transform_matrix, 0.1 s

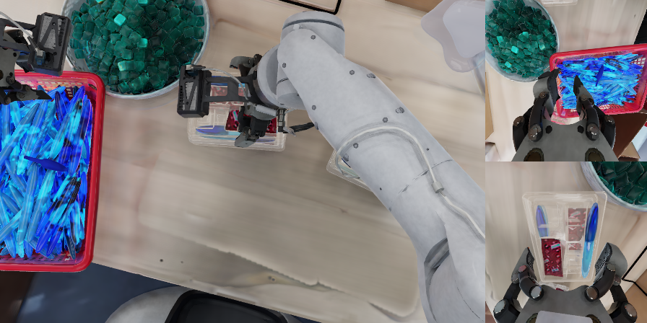R 449 81 58, -7 34 -94, 98 20 0, 118. L 385 346 162, 6 -43 -90, -99 -15 0, 24. Camera 232 22 926, 15 4 -99, 26 -97 0
right matrix: -0.191 0.979 -0.067 0.449 0.919 0.202 0.339 0.081 0.345 0.003 -0.938 0.058; gripper: 0.118
left matrix: 0.136 -0.989 0.062 0.385 -0.892 -0.150 -0.426 0.346 0.430 0.003 -0.903 0.162; gripper: 0.024

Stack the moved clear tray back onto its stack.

right matrix: -0.191 0.979 -0.067 0.449 0.918 0.202 0.341 0.081 0.347 0.004 -0.938 0.058; gripper: 0.119
left matrix: 0.136 -0.989 0.062 0.385 -0.892 -0.149 -0.426 0.346 0.431 0.003 -0.903 0.162
